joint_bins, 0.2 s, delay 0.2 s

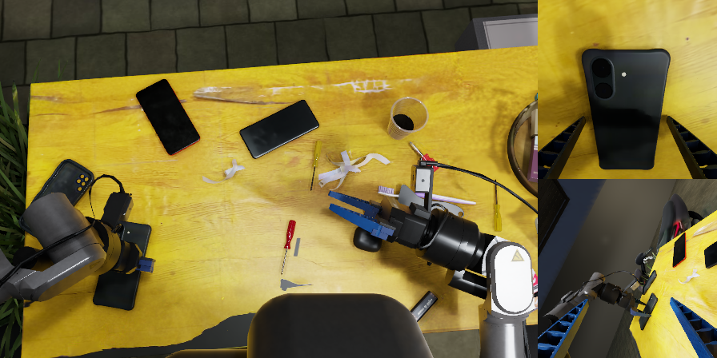R joints 6 -28 -9 -116 63 -67 77, 309 -87 192, 35 94 5, 41 -11 -91, 101. L joints -23 89 -40 -131 -107 -71 -132, 224 318 16, 0 0 -100, -15 -99 0, 100. Camera 137 26 1005, 25 0 -97, 0 -100 0

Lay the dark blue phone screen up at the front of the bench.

128 128 128 128 128 128 128 255 128 128 128 128 128 128 128 115
